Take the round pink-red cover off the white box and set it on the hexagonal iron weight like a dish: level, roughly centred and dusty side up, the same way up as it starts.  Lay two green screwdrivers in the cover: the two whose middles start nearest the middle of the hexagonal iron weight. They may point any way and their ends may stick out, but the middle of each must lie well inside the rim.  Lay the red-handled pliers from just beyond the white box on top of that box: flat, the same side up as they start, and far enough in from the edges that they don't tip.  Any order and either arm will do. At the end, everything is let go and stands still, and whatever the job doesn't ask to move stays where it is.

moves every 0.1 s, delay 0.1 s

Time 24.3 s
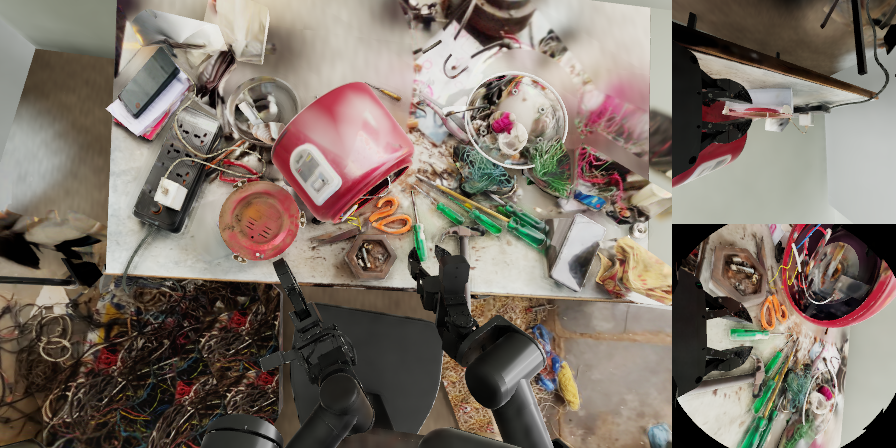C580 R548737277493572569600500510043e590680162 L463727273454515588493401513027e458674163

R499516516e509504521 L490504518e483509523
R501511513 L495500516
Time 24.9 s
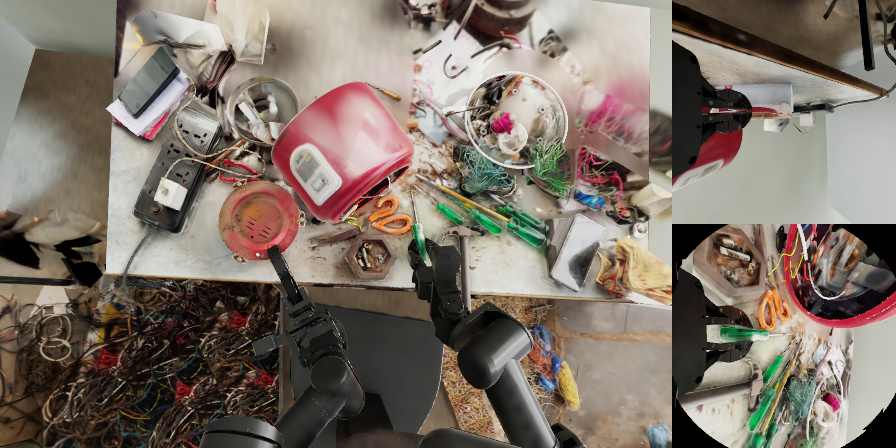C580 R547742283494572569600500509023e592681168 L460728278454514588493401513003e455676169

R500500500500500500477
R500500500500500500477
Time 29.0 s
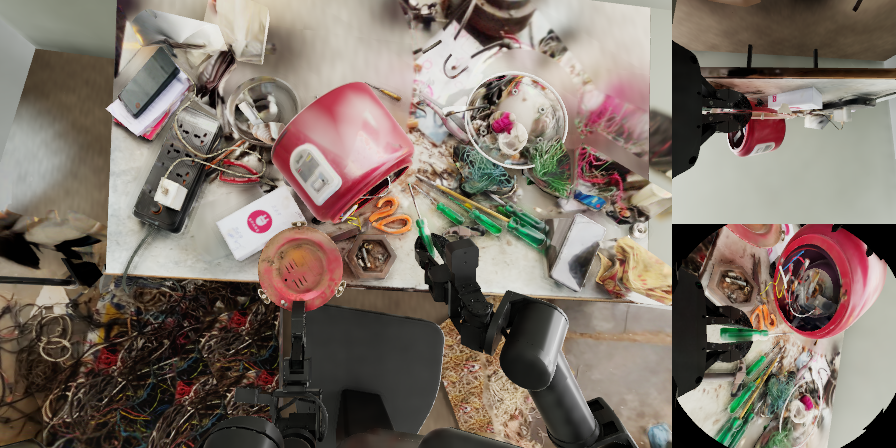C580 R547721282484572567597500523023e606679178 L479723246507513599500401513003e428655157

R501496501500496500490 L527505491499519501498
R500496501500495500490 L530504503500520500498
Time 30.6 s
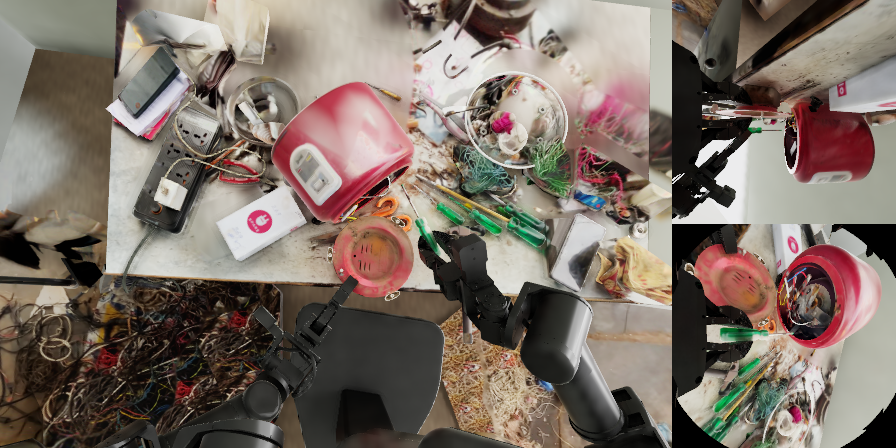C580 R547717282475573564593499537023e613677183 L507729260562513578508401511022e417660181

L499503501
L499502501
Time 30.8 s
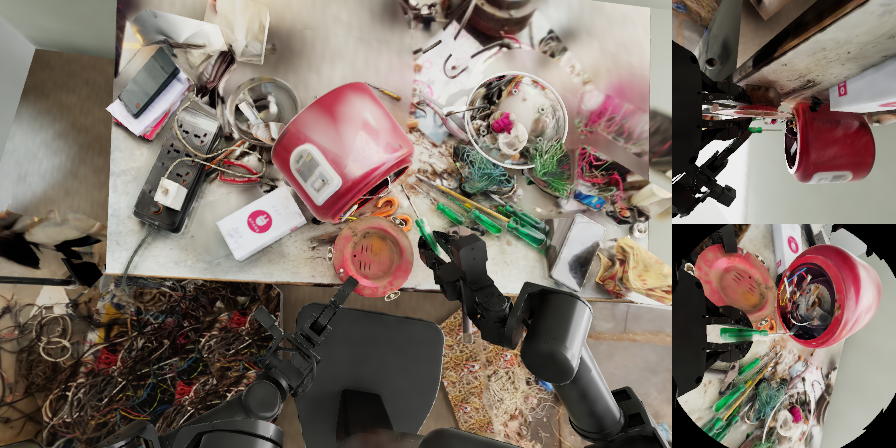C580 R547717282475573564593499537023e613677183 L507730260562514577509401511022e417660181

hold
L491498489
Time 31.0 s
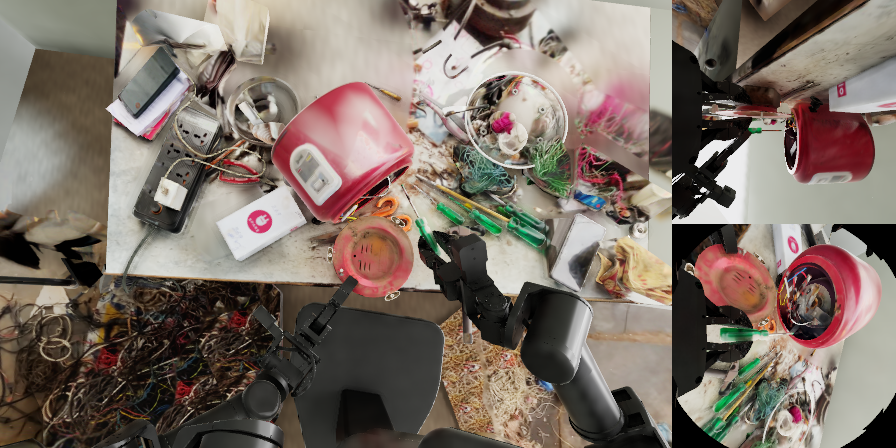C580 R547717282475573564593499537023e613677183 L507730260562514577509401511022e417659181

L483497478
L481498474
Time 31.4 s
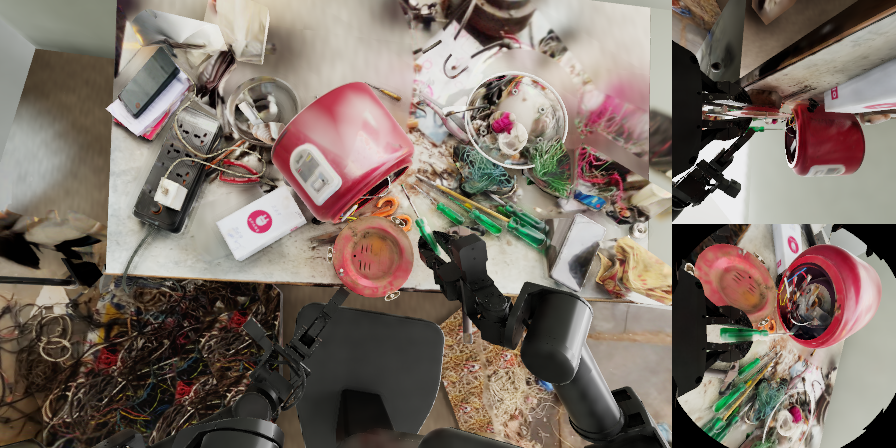C580 R547717282475573564593499537023e613677183 L501729252562514577509401511022e413655179

L497484497
L498485497
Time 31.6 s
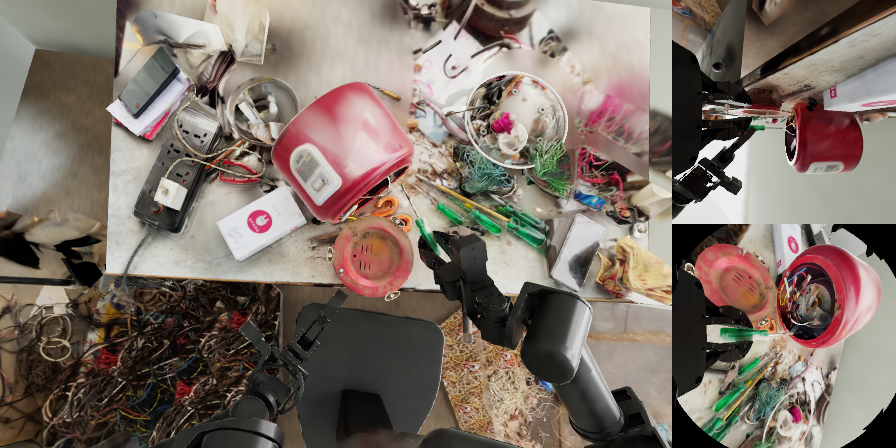C580 R547717282475573564593499537023e613677183 L500726252562514577509401511022e412653179

L499488497
L499490498
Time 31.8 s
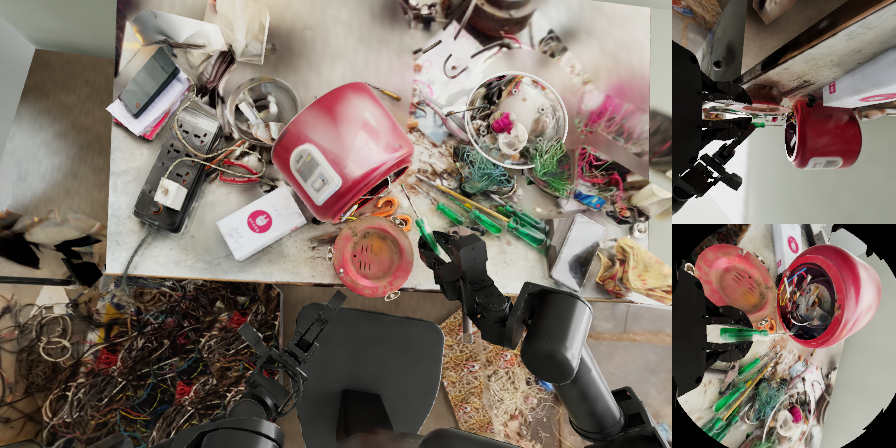C580 R547717282475573564593499537023e613677183 L500723252562514577508401511022e410651179

L499492498e497494495
L499493498e498495495
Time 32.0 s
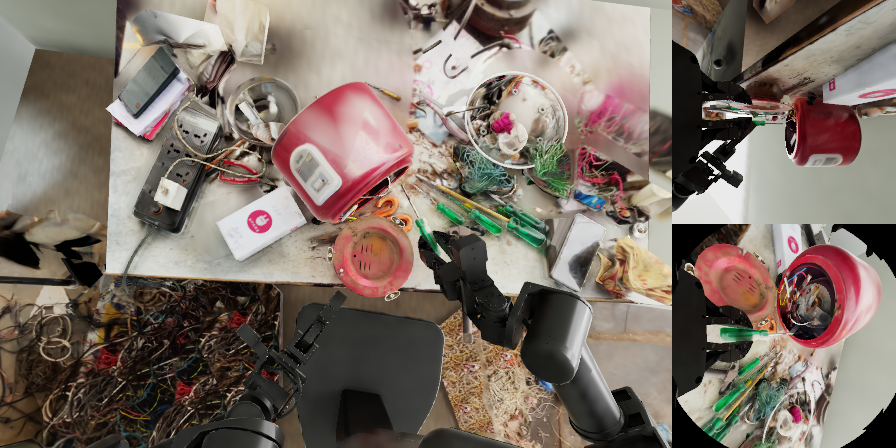C580 R547717282475573564593499537023e613677183 L500722252562514577509401511022e410650179

Re505498502 L499494498
Re505498502 L499495499
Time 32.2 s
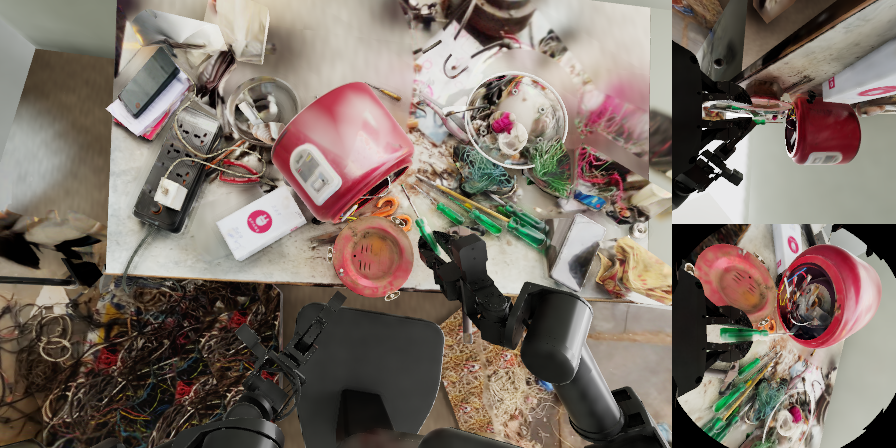C580 R547717282475573564593500537023e614676183 L500721251562514577508401511022e409649178

L499495499
L499495499
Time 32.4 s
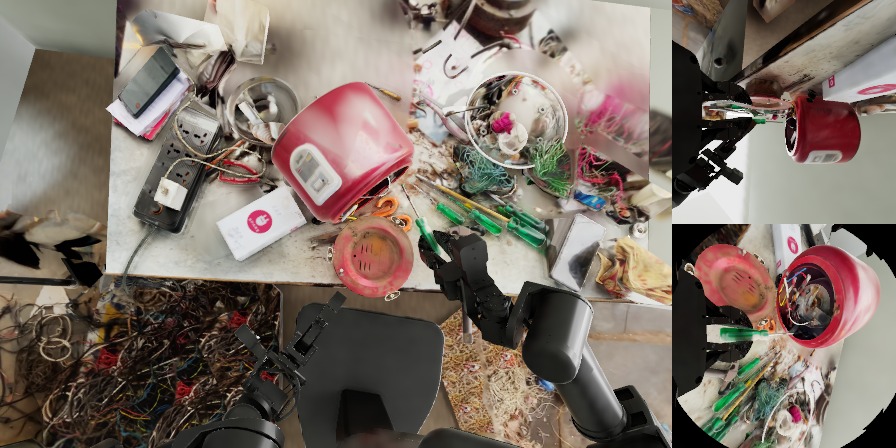C580 R547717283475573564593499537023e614676183 L500720251562514577508401511022e409648178

L499496498
L499498499
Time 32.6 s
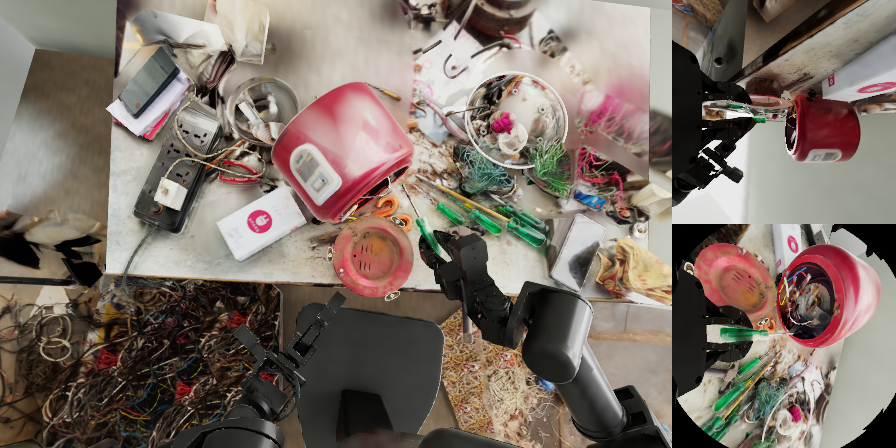C580 R547717282475573564593499537023e614676183 L499719251562514577508401511022e408648178

hold
hold
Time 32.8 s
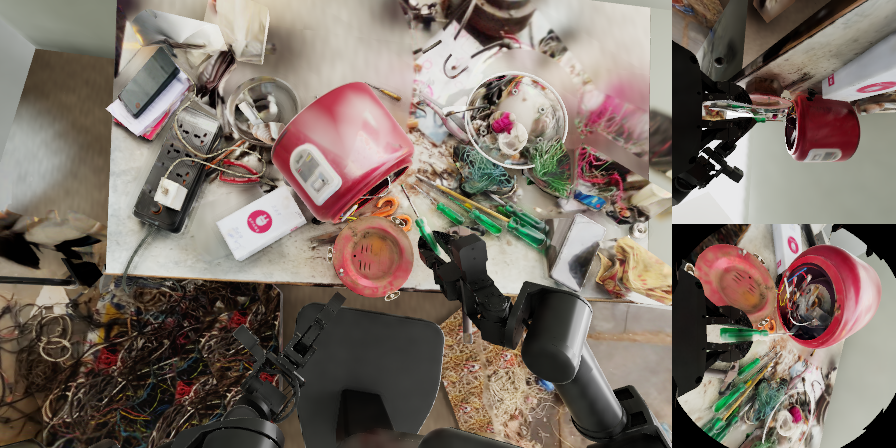C580 R547717282475573564593500537023e614676183 L499719251562514577508401511022e408648179

hold
R498501498500494500490 L495499506504506504506
R495502496500489500490 L490499513508511508506
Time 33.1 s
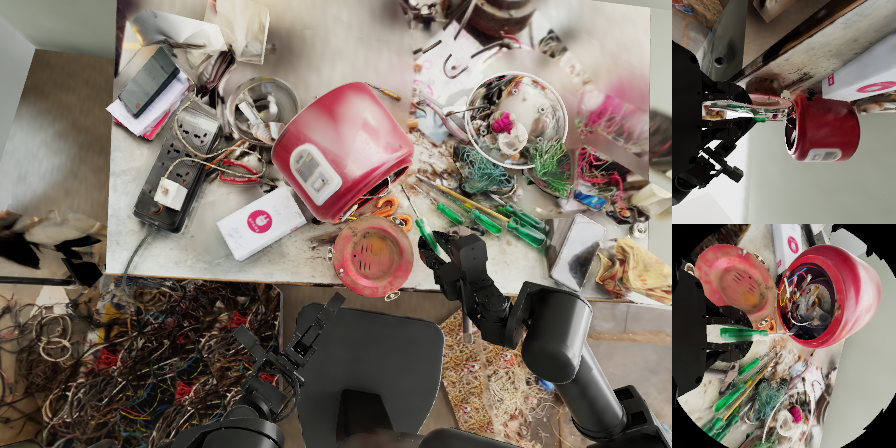C580 R546717282472573563591500541023e616675184 L499719251564514575510401509024e407647181

R497502497500488499490 L486500520510513510500
R495502496500487499490 L487499520510514510500
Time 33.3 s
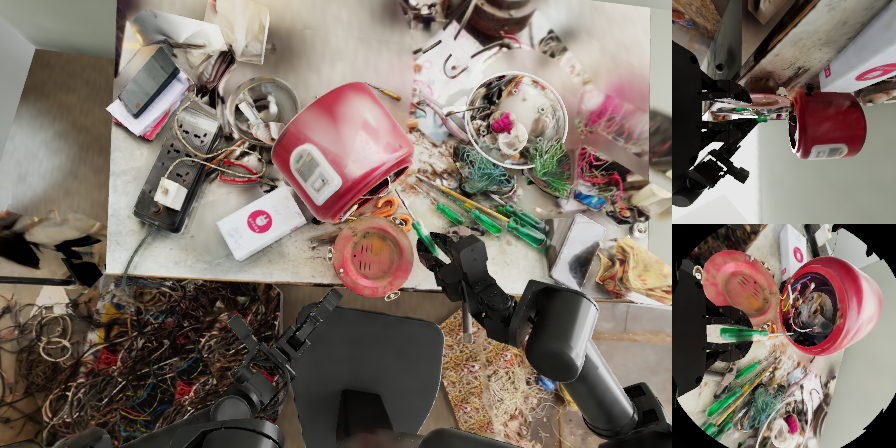C580 R545718281467573560587500549024e620673186 L497719254570514570518402501027e404644186

R496502497500487499490 L486499520510514510508
R496503496500487499490 L486499519510514509507
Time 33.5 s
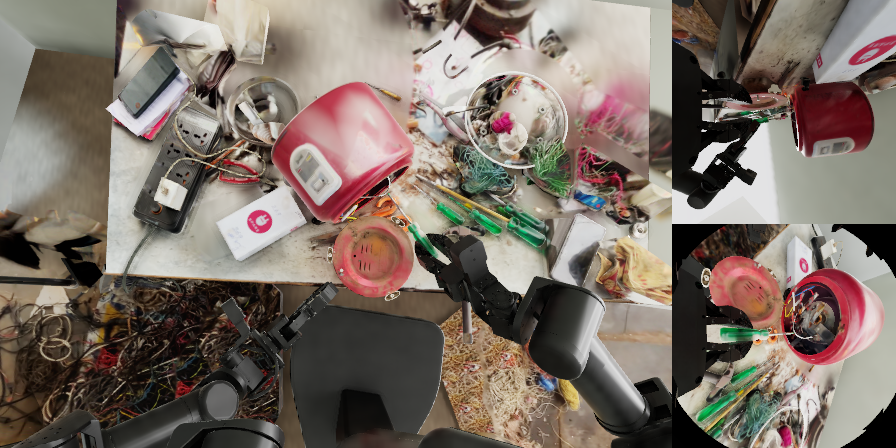C580 R544718280461573556582500557024e624670188 L494719258576514563525403492030e402642191

R496503496501487499490 L486499519510513509505
R496503496500487499490 L486499520510513510500
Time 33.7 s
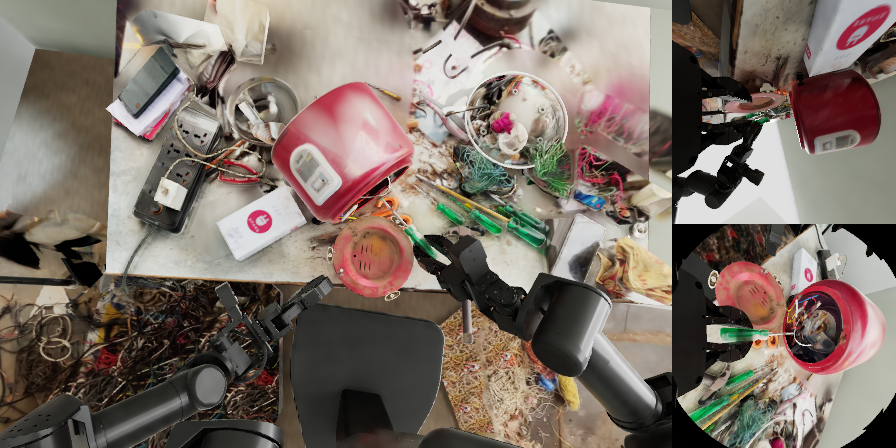C580 R543719279456573552576499565024e628667191 L491719261581515556530406483034e400639196

R495503496500487499490 L486499520510514509500
R495501498500488499490 L485499520510514509500
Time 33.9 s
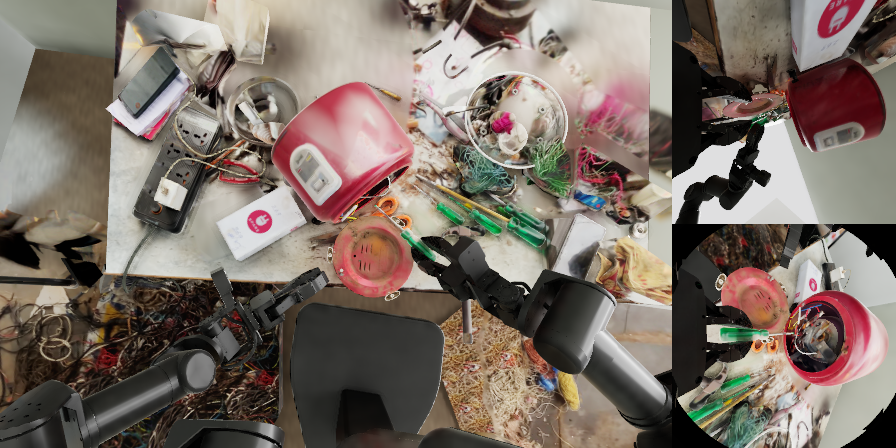C580 R541719278452573548570499572024e630664193 L489718264586517549533410473034e399637200

R494502497500487499490 L485500521510513510508
R494502499500487499490 L486500521510513510508
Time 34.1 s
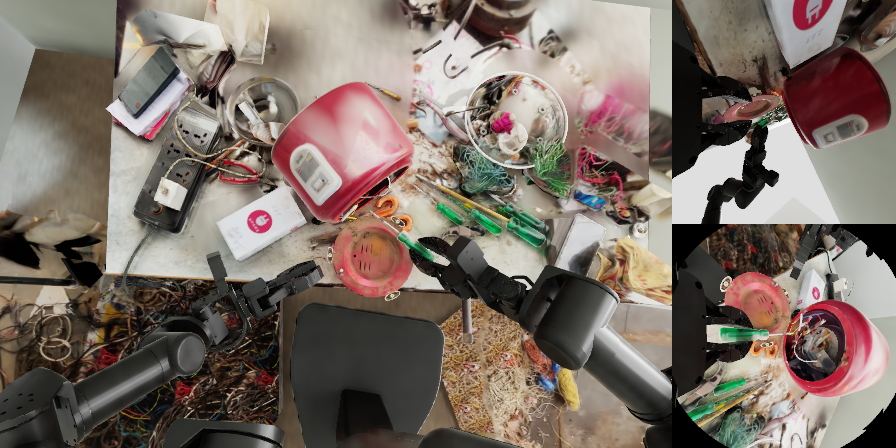C580 R540720277447574543562499578024e632662196 L486719268589520541536414464036e399635204

R494503498500487499490 L485499521510513509506
R493502499500487500490 L485499521510513509500
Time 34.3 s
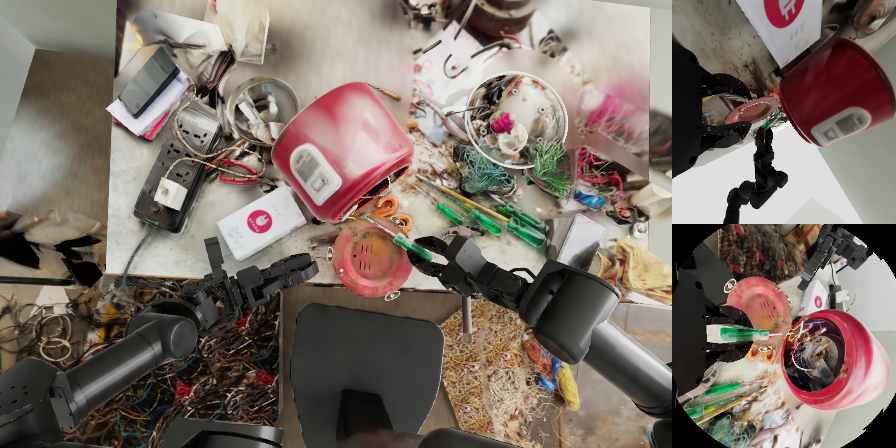C580 R538720276443574536552500585024e634659200 L483719272592525531538421452041e399635207

R493503499500488499490 L485500521510513509500
R494503501500488499490 L485499522510513509500
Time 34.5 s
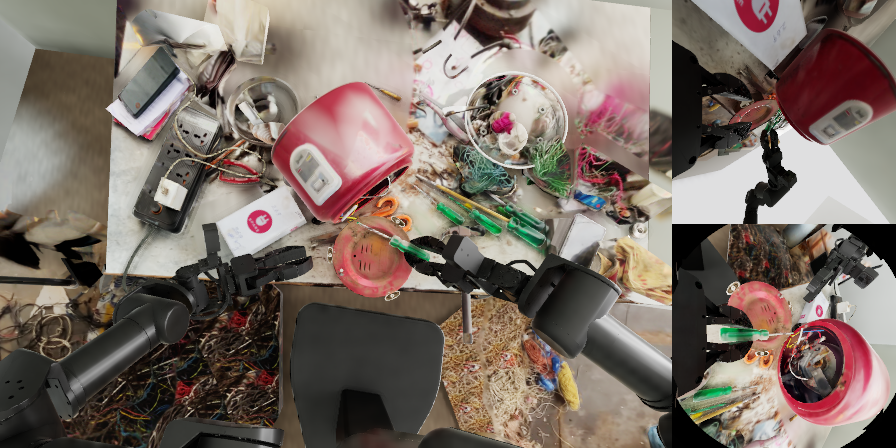C580 R537721276441574532547499588024e634658202 L481719274593528525538425445041e399635209

R491502501500487500490 L486499523510513509508
R491503502500487499490 L486499523510513509508
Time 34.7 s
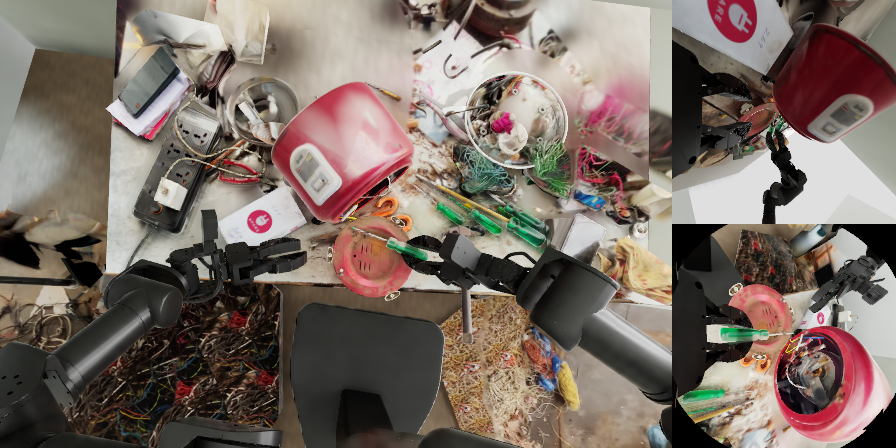C580 R535722276438574524536500593024e634657206 L477720278593534516536434434045e400636212

R490503502500487499490 L486499522510512509506
R490502503500487500490e492500515 L486499522510512509500
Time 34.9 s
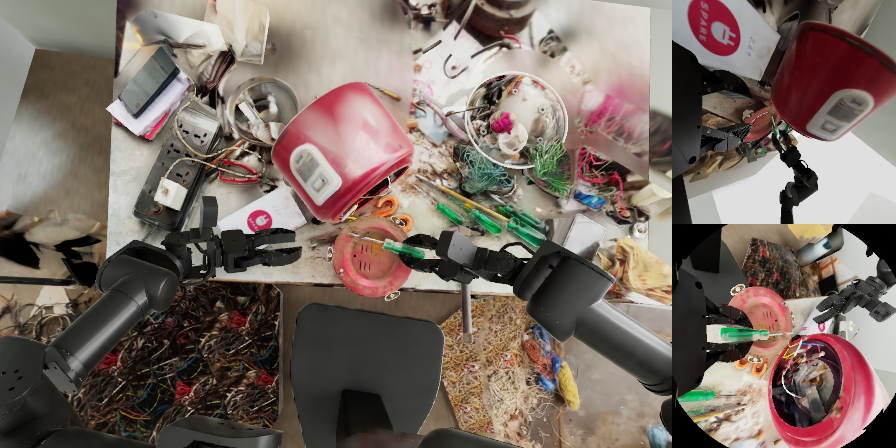C580 R533722276436575519529500596024e633656209 L475720281592538511534440428048e401636214

R489502504500488500490e491501516 L487500521510513508500
R488502503499488499490 L487501521510513508500e509513512
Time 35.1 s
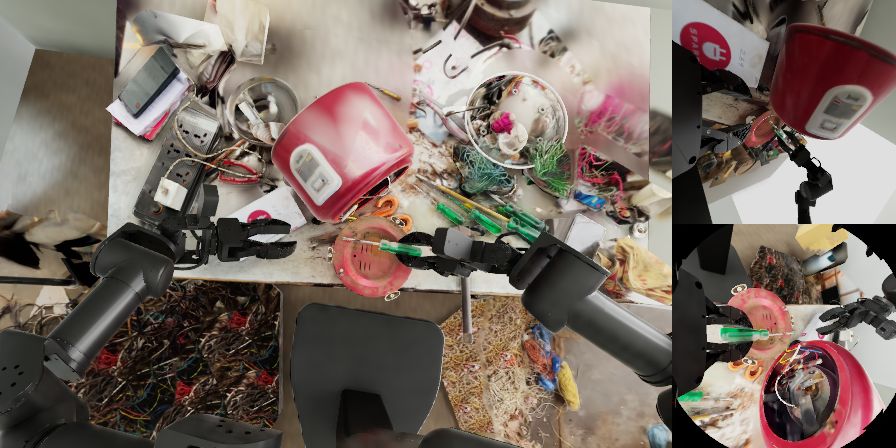C580 R530723276435575511517500598024e631656213 L471721285589545503528449419049e402639217

R488502505500487499490 L487501521509512509507
R487502507500487500490 L487500523510512509507
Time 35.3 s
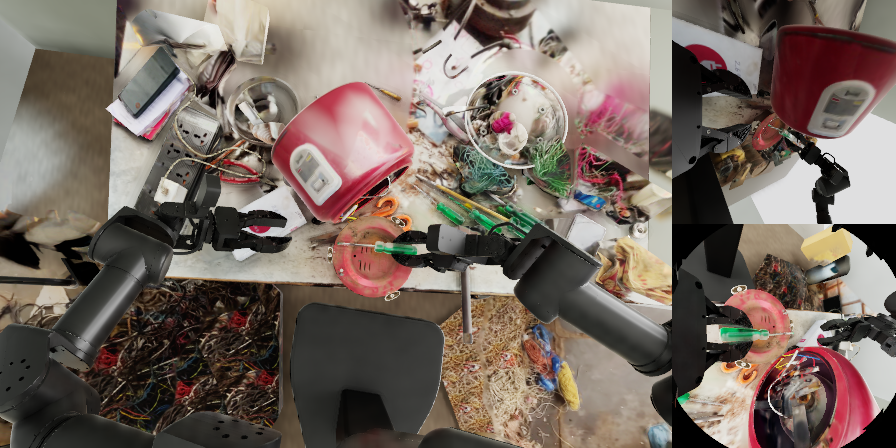C580 R529723277434575507510500600024e630656216 L469721288587550499525454415050e404640219

R493509504500493500490 L488500522510513508505
R498513503 L488501521509513508500
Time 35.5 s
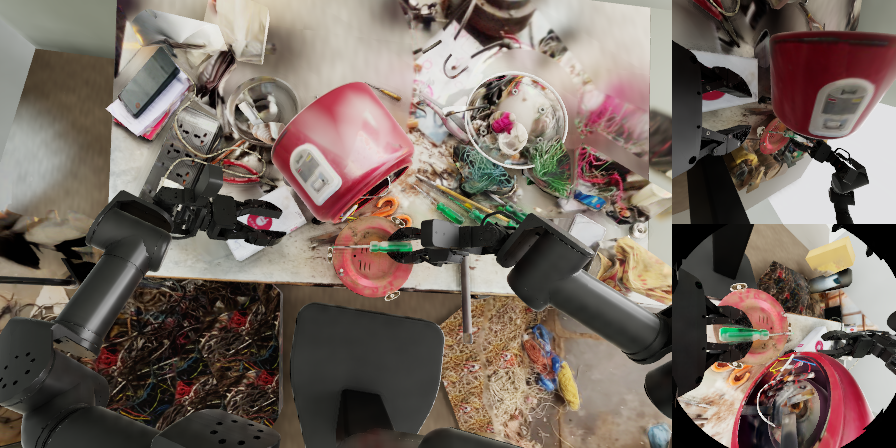C580 R527724278434575503504500600024e628656219 L466722292583556494519462409055e406642222

R500510499500500499520 L488501521509513509500
R499504498499500500520 L488501521510513508500
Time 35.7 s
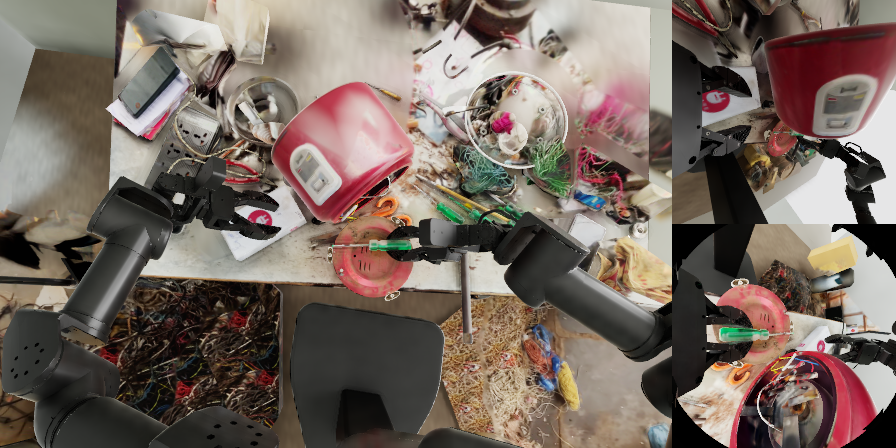C580 R527727278434575503504500600025e627656219 L463723295578562489512469406055e408644226

R502486499500500500517 L490501518508511507508
R505471499500500500507 L491502515506508506508
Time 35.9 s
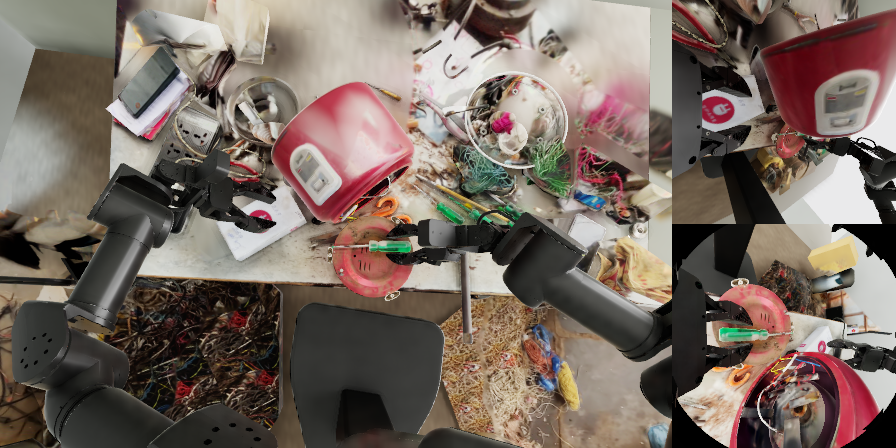C580 R527726278434576502504501600040e628655219 L461723299573567487505476403057e410645229

R506461502 L493501513506508505506
R504474502 L496501508504505503500
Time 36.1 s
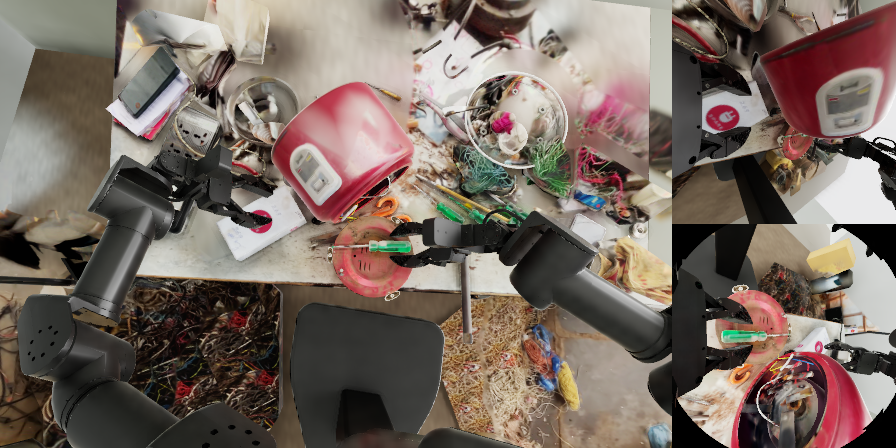C580 R529718278434575502504501600042e630653219 L459724301570570486500480402062e411645231

R514495507500505499500e505501491 L495501510504506504500
R526508510499511498500e506505485 L491503512506510506500
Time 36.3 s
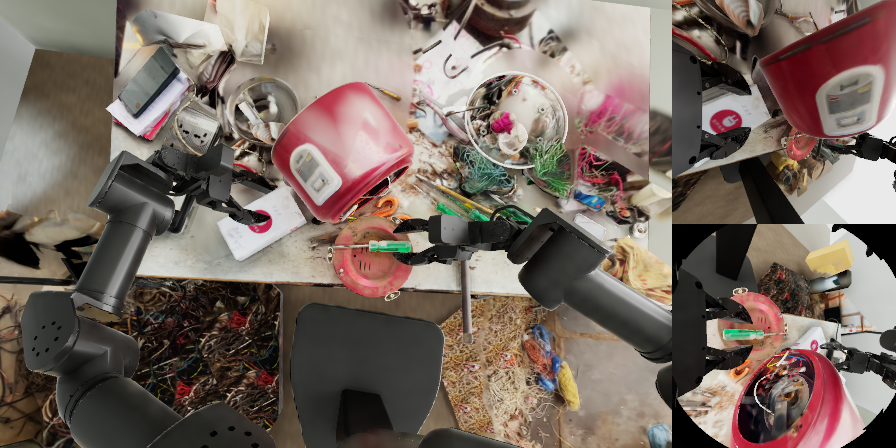C580 R531716279435576504507500600042e631653218 L457724302567573484496482402062e413645233

R527510509499511498500 L493501513506508505500
R526510509499511498500 L492502513506508506500
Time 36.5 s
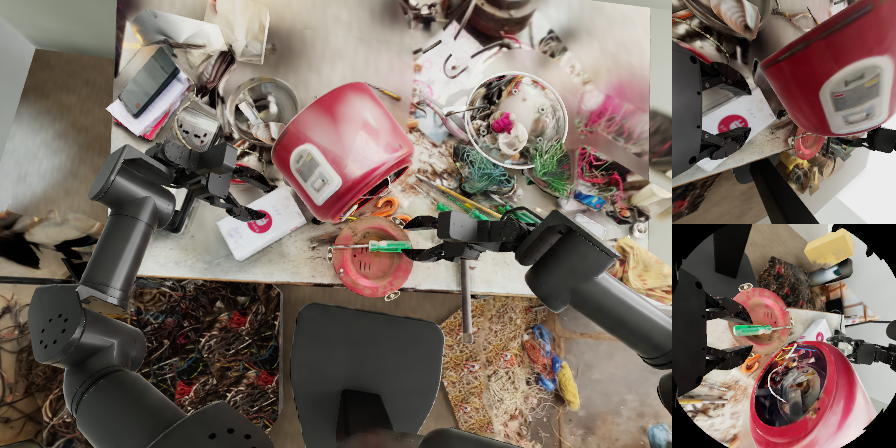C580 R537718282437577510515500599042e633653215 L456725305563576484490487401062e414646236

R529510511498512497500 L491503513507510507500
R527510509498511497500 L493501513506508505500
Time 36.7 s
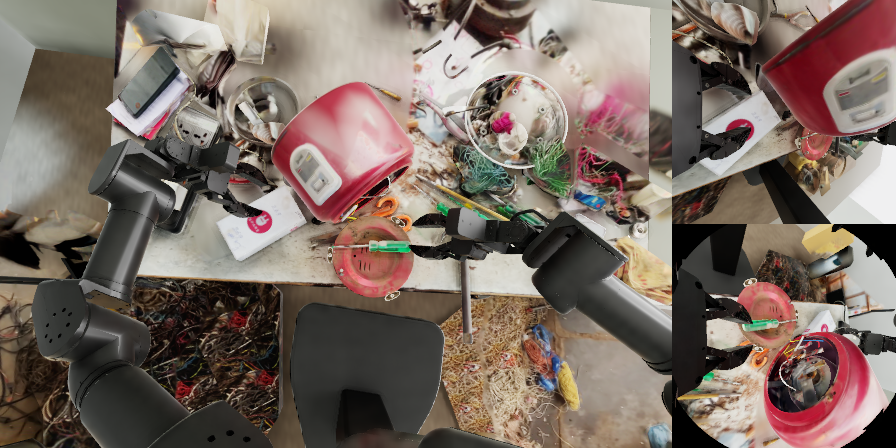C580 R543720284439578514524501597042e634653213 L454726308557580483483492402062e416646238

R527510511499511498508 L492502512505508505507
R530512512499512498508 L490504513506510506507
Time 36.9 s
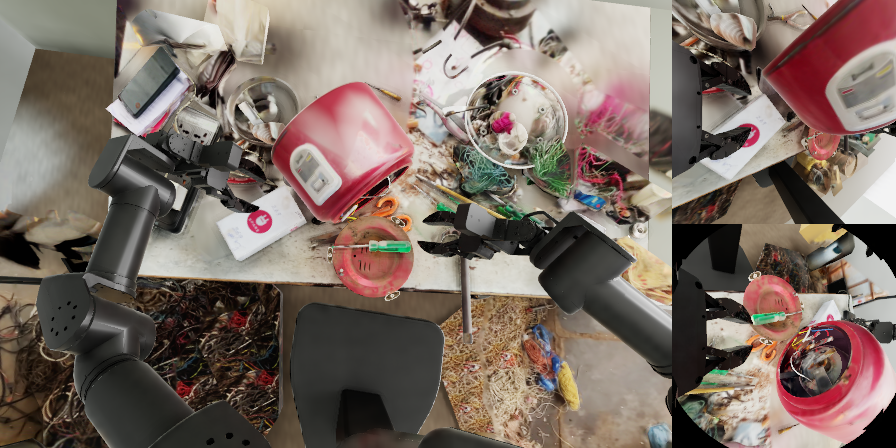C580 R547722286442579518531501595044e635653211 L452726310553583483478495403064e418646241

R529511511499511497506 L493502513506509505506
R528510510499511497500 L492502513506508506500
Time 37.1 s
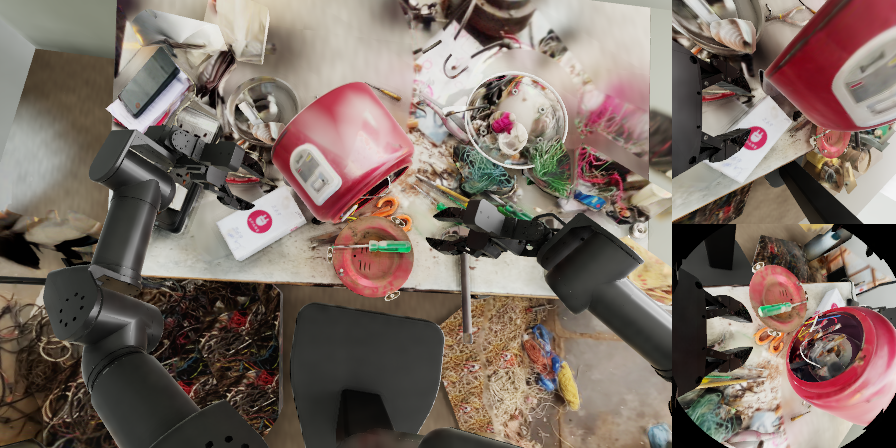C580 R554724289445580523539501592049e636653209 L450727312548586484471498404068e420646244

R528510511499512498500 L491503513506509506500
R527511510498511498500e498507491 L493502512506508505500
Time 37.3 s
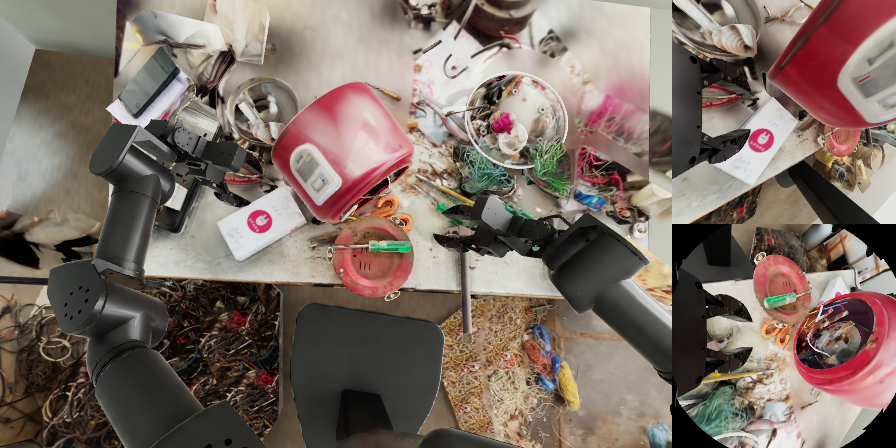C580 R559726291448581527546500589049e636654208 L448728314543589484464501407069e422645246

R516507505499506499500e497506494 L496500508503504503500
R510504503499505499500 L497501506502503503500
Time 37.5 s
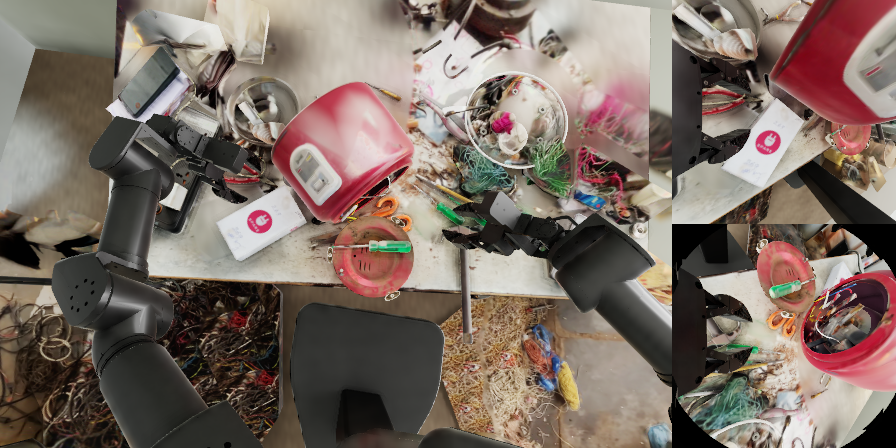C580 R564728293451582529552500586049e636655207 L446728316540591485460502408069e424645248

R512505505499506499500 L496502507503504503500
R512505506499506499500 L497501507503504502500
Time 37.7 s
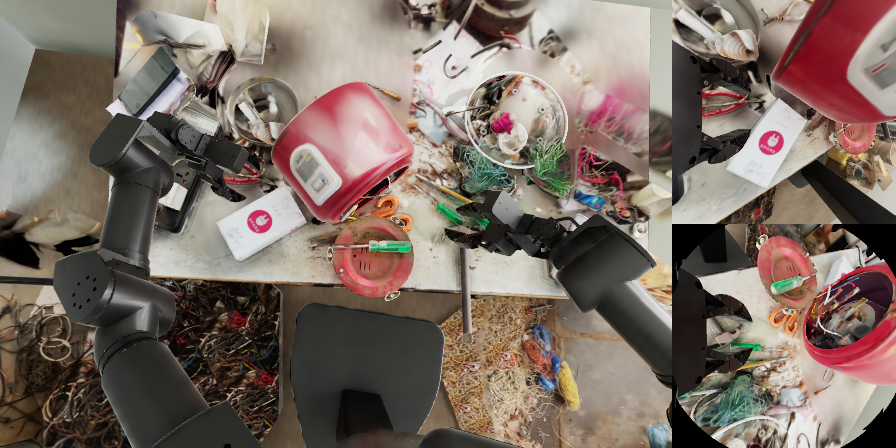C580 R566729294453583531555500583049e636655206 L446729318537592486457504410069e425644250

R510505503499504499500 L497500506502503502500
R508503502500503500500 L498500505502503502500
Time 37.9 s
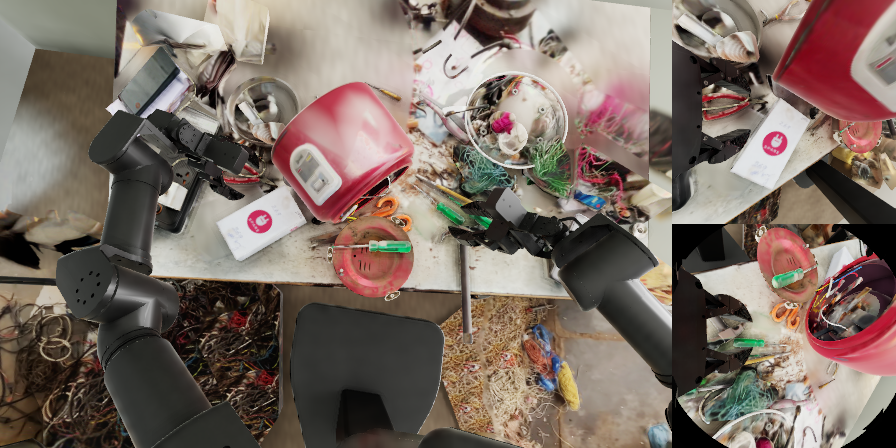C580 R568730295454583531557500582049e636655206 L445729318536592487455504411069e426644251

R507503502500503500500 L499500504502502502500
R507503502500503499500 L499501503
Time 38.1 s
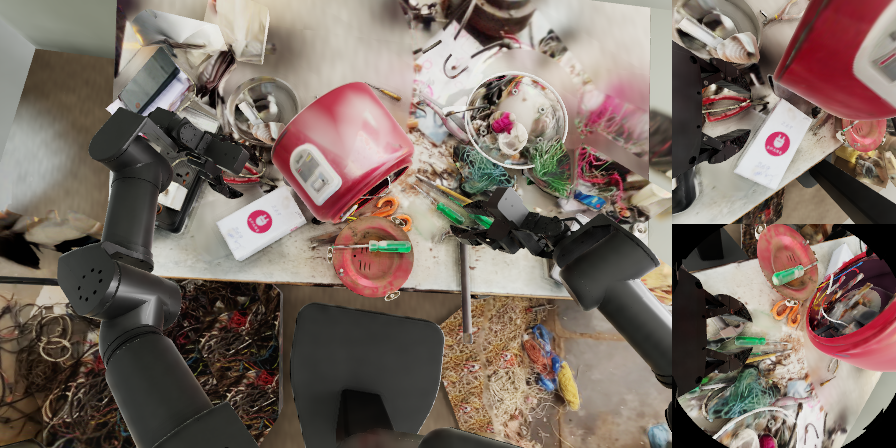C580 R569730295455583532558500581049e636655205 L445729319535593487454505411069e426643251

R505502502 L499501502501502501500
R504502501499502500500 L499500503
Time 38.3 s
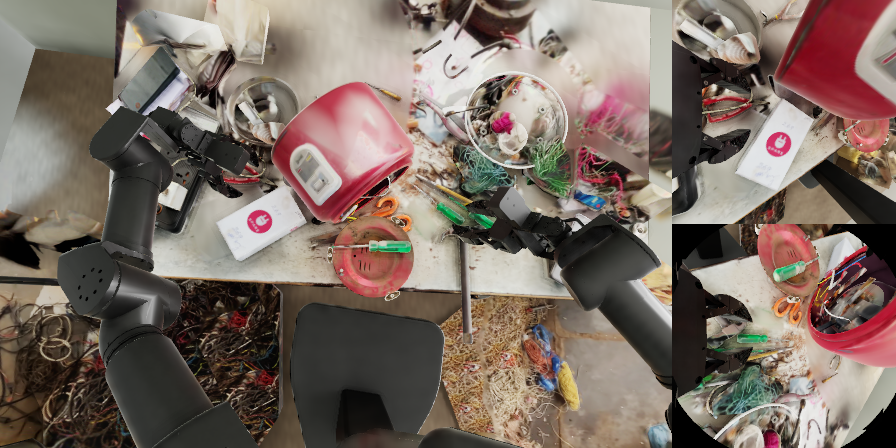C580 R570731296456584533560499580049e636655205 L444729319534593487453505412069e427643252

R504502501 L500500504501501501500
R504502502500502500500 L499500503501501501500
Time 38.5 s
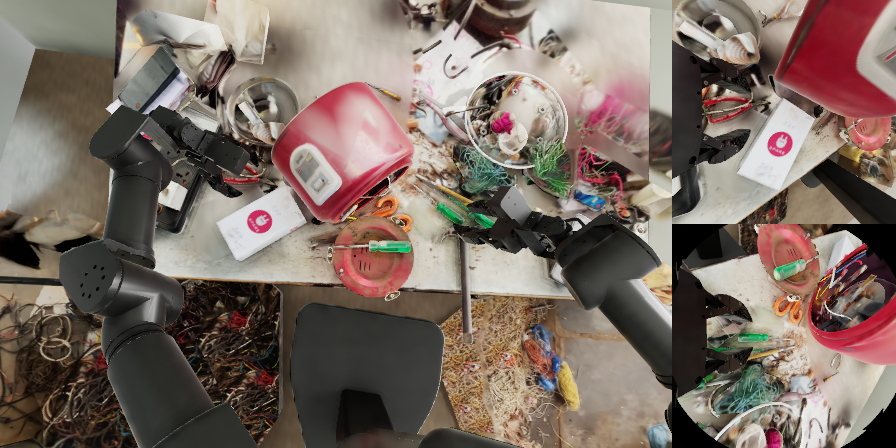C580 R571731296457584533561500580049e636656205 L444729320533594488453505412069e428643252

R503501501
hold
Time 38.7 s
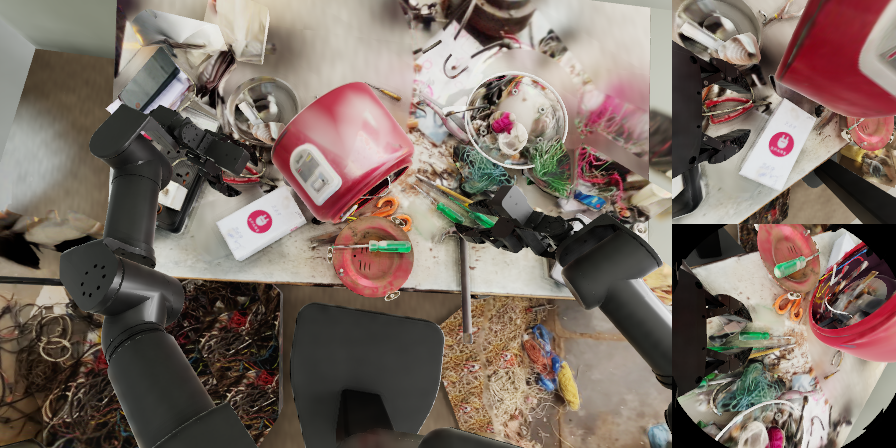C580 R572731296457584534561500579049e636656205 L444729320533594488452505412069e428643253

hold
hold
